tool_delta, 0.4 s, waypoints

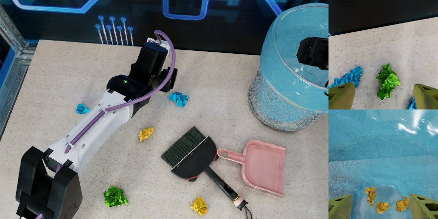R 387 520 421, 12 67 73, 99 -1 -14, 58. L -11 654 454, 21 66 72, 96 1 -29, 60. Camera 759, 1 90 44, 100 -1 0

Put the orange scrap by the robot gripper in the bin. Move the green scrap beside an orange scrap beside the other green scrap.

R578495375501537500501 L500500500500500500499
